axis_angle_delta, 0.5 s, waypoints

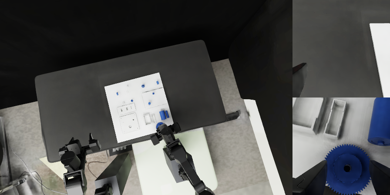R 289 -173 55, 54 14 -83, 25 -97 -1, 41. L 351 248 268, 76 -1 -65, 0 -100 1, 86. Camera 340 -87 1203, 14 -3 -99, -24 -97 0

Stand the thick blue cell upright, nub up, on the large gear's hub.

right position: 6.9 -2.1 0.5; rotation: -0.70 -0.11 -0.71 17.1; gripper: 4.2
left position: 0.0 0.0 0.0
